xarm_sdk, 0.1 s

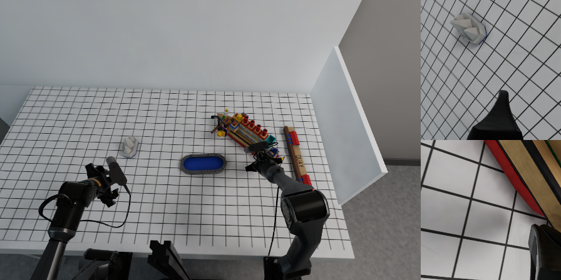R 401 -252 42, 49 -12 -86, 19 -95 25, 0. L 229 299 201, 53 1 -85, -72 -53 -45, 62. Camera -101 -35 988, 54 0 -84, 3 -100 2
right.set_servo_cartesian([401.0, -252.3, 42.0, 164.0, -26.5, 18.6])
right.set_gripper_position(0)
left.set_servo_cartesian([229.1, 298.7, 200.8, -152.0, -15.8, -61.7])
left.set_gripper_position(528)

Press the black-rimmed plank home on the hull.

right.set_servo_cartesian([400.3, -255.4, 37.3, 163.9, -25.7, 18.8])
left.set_servo_cartesian([229.1, 298.6, 200.8, -152.0, -15.8, -61.7])
